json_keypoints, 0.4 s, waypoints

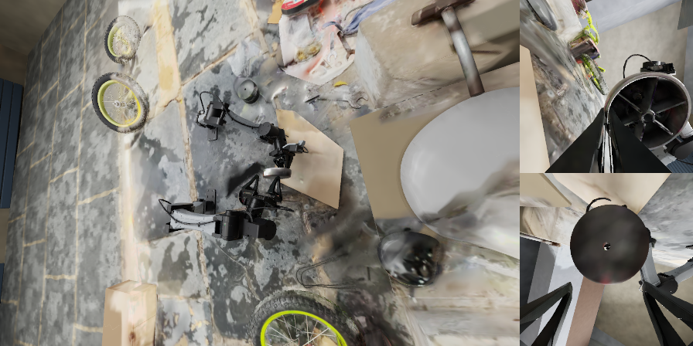R 473 -122 248, 21 91 -37, -96 11 -27, 97. L 510 -86 142, 22 -96 15, -36 7 93, 7. Camera 734 -173 842, -44 11 -89, 90 1 -44
{"right": {"points": [447.6, -230.4, 291.5, 528.9, -128.2, 263.7, 416.9, -115.1, 231.5]}, "left": {"points": [484.2, 30.1, 124.3, 505.2, -84.7, 155.1, 514.9, -86.5, 129.8]}}

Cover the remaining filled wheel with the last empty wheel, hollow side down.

{"right": {"points": [454.0, -208.7, 276.6, 536.4, -107.6, 247.0, 423.2, -93.4, 216.2]}, "left": {"points": [484.2, 30.1, 124.3, 506.5, -85.0, 151.8, 513.6, -86.3, 133.1]}}
